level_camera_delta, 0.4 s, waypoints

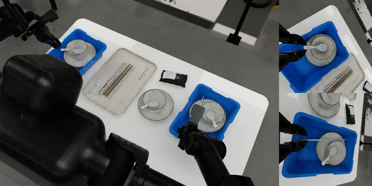R 228 1177 507, 18 87 46, 93 1 -37, 13. L -418 1145 982, 39 91 16, 37 0 -93, 13. Camera 1285, 0 86 52, 100 0 0

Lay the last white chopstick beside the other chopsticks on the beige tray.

R507511498500500500501 L500500500500500500501
